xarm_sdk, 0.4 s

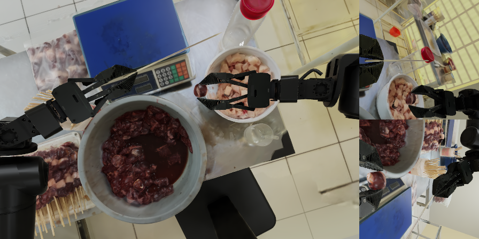R 404 -95 224, 48 82 -33, 88 -44 18, 31. L 506 37 287, 13 -93 -35, -91 3 -42, 3. Camera 327 -6 735, 7 -2 -100, -45 -89 -2
right.set_servo_cartesian([403.9, -95.3, 224.3, 150.6, -68.0, 91.0])
right.set_gripper_position(276)
left.set_servo_cartesian([505.7, 37.1, 286.9, -129.8, -56.9, -137.0])
left.set_gripper_position(24)

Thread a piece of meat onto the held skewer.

right.set_servo_cartesian([443.8, -197.7, 246.4, 139.9, -61.2, 108.9])
right.set_gripper_position(241)
left.set_gripper_position(0)
